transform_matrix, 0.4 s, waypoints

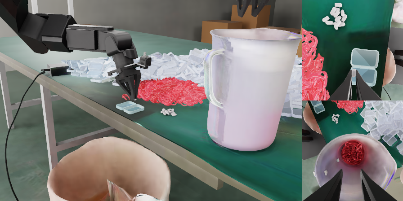R 451 -318 299, 9 24 -97, 94 -34 0, 32. L 370 5 35, 4 -36 -93, -99 -12 1, 6. Camera -161 -726 337, 60 73 -33, 77 -63 1
right matrix: 0.329 0.940 0.085 0.451 0.910 -0.340 0.237 -0.318 0.252 0.000 -0.968 0.299; gripper: 0.032
left matrix: 0.118 -0.992 0.039 0.370 -0.924 -0.124 -0.361 0.005 0.363 0.007 -0.932 0.035; gripper: 0.006

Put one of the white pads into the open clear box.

right matrix: 0.327 0.941 0.084 0.451 0.911 -0.337 0.237 -0.317 0.252 -0.001 -0.968 0.299; gripper: 0.034
left matrix: 0.215 -0.972 0.092 0.362 -0.894 -0.234 -0.381 0.019 0.392 0.000 -0.920 0.034; gripper: 0.002
